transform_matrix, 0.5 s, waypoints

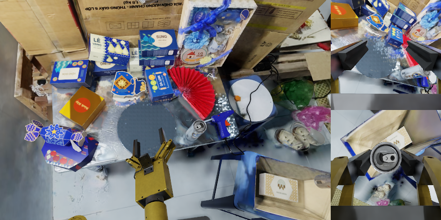R 309 -519 143, -17 18 -97, 77 64 -2, 50. L 520 160 191, 83 -4 -56, 24 -88 41, 78. Camera 353 207 850, 36 -15 -92, -11 -99 12
right matrix: -0.617 0.767 -0.174 0.309 0.745 0.641 0.184 -0.519 0.252 -0.016 -0.967 0.143; gripper: 0.050
left matrix: 0.510 0.235 0.828 0.520 0.471 -0.881 -0.040 0.160 0.720 0.410 -0.560 0.191; gripper: 0.078

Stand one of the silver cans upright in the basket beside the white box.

right matrix: -0.644 0.745 -0.173 0.294 0.719 0.667 0.197 -0.545 0.262 0.002 -0.965 0.057; gripper: 0.042
left matrix: 0.377 0.483 0.790 0.534 0.662 -0.737 0.135 0.231 0.648 0.472 -0.598 0.183; gripper: 0.080
